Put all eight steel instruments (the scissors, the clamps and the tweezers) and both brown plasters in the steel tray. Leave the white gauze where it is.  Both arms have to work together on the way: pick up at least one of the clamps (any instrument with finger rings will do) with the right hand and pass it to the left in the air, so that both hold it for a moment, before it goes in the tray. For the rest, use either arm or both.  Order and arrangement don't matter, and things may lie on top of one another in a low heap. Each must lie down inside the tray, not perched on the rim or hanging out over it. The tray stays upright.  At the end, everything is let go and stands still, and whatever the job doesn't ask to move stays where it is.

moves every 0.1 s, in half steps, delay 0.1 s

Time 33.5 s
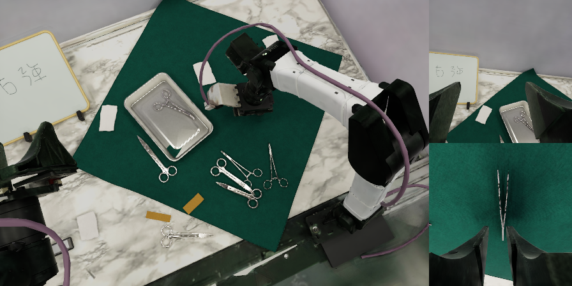C577 R533689316485599495481502598025 L429602278464490593592478534088

R484524508
R484524506
R485530505
R487532501
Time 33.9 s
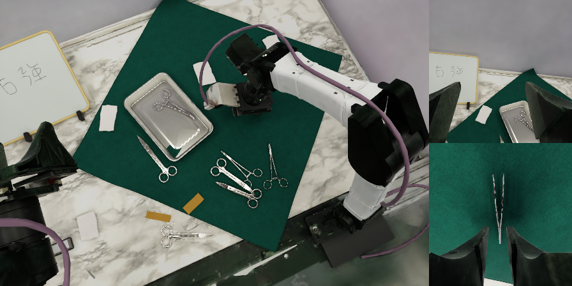C577 R532690316484599497481500598025 L429602278464490593592478534088

R489530500
R489526500
R489524500
R489522500
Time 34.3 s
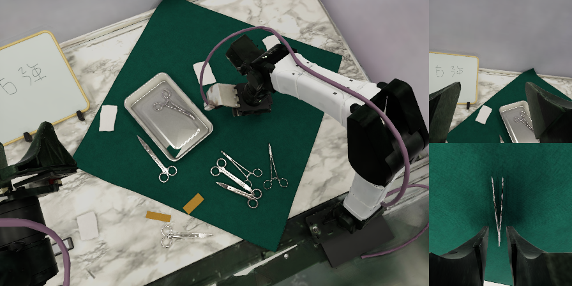C577 R532690316484599497481500598025 L429602278464490593592478534088

R489524500
R490522498
R493520497
R496510498
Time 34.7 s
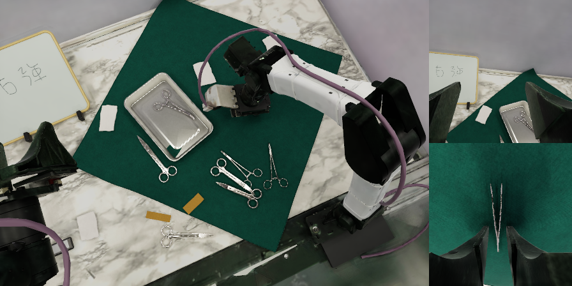C577 R531693316484599497480500598025 L429602278464490593592478534088

R497506501
R497504501
R498504499
R497504501
R497504501500500500475
R497504501500500500475
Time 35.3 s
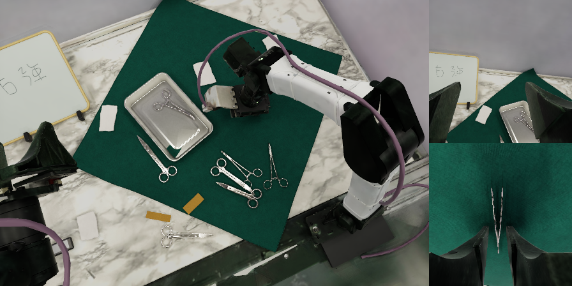C577 R530693317484599498480499598016 L429602278464490593592478534088

R499504497498500499484
R503504493496500498494
R503504493496500498494
R503504493496500498494
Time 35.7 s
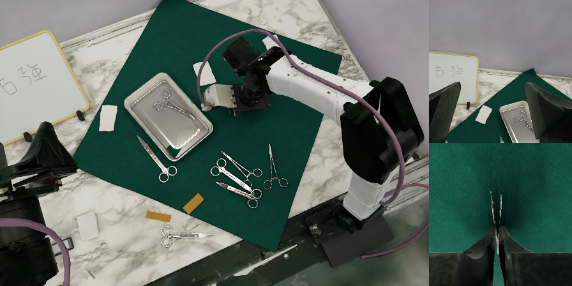C577 R530693318483599499480498598007 L429602278464490593592478534088

R503496493
R503486493
R503466493
R501446492
R489412491497506501494
R473382493501512503494
R450382486502522505494
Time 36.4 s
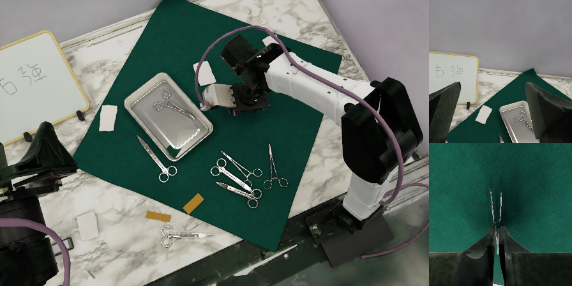C577 R528687317484599496480500598007 L429602278464490593592478534088

R438396476502530505494
R434416466500538504494
R461440473497532501494
R457460478498536499494
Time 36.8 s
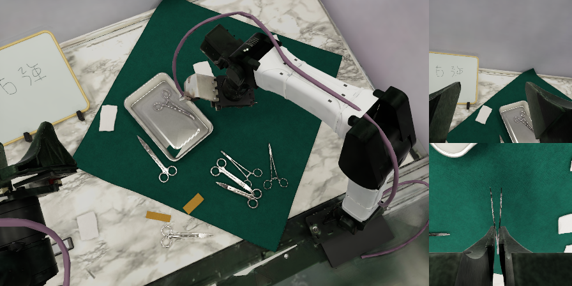C577 R515676313479598500490498600007 L429602278464490593592478534088

R452474480498540499494
R435476479500544500494
R447472487504534502494
R446468490506536502494
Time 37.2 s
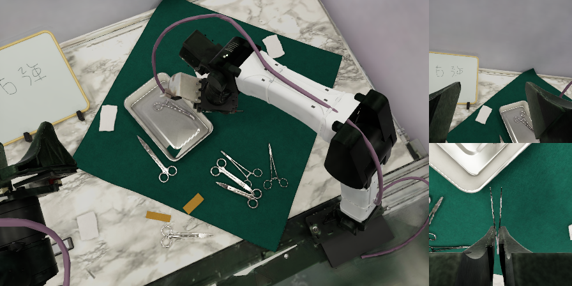C577 R505676308479598499504502600007 L429602278464490593592478534088

R446466495507540503494
R431466495509546504494
R446470495508536501494
R445470492508538501494
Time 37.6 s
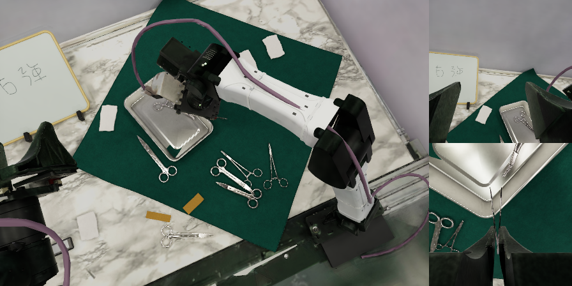C577 R494676304477597502518502598007 L429602278464490593592478534088

R446470495508540501494
R432468496507546503494
R450470496507536503494
R450480494508534501494
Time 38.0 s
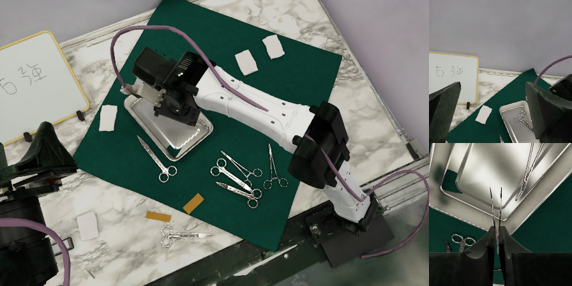C577 R482676301476597505532503595007 L429602278464490593592478534088

R453490493507536499494
R438494498508538501494
R452492500508530501494
R480506500507522499494
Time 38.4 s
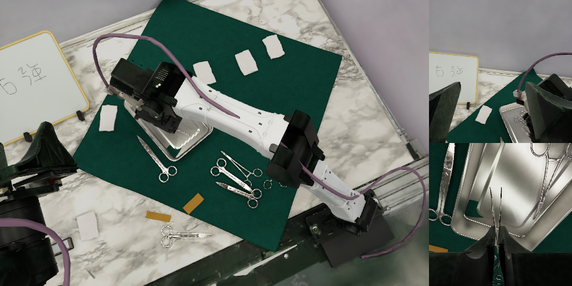C577 R471679298476597508543504590007 L429602278464490593592478534088

R503510508508518497494
R508514518511514500494
R502512522512512503494
R492492525514508508494
